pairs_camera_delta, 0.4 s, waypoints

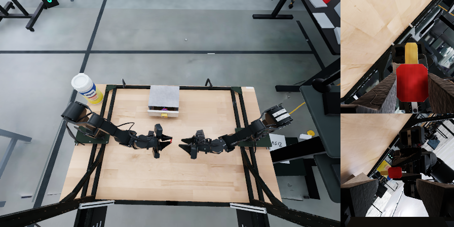R 64 160 780, -96 -10 26, -28 26 -92, 59. L -1 147 796, 93 -3 36, 12 -91 -39, 23. Camera 920, 0 -40 -92

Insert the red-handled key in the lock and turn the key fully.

R: position x=+1 y=+0 z=+0 grip=+1 | L: position x=-14 y=-27 z=+28 rotation rx=+18.1 ry=-19.9 rz=+10.5 grip=-23
